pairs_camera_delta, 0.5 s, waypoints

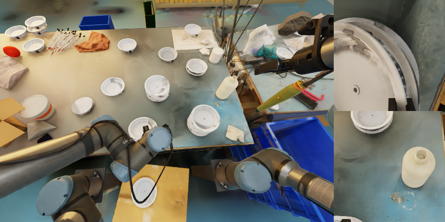R 387 -153 463, -10 -7 99, 99 -6 9, 87. L -112 153 653, -27 23 94, 27 95 -15, 10. Camera 766, 4 -42 -91

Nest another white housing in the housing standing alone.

L: position x=+5 y=-47 z=-47 rotation rx=-0.1 ry=-0.3 rz=+0.1 grip=-10
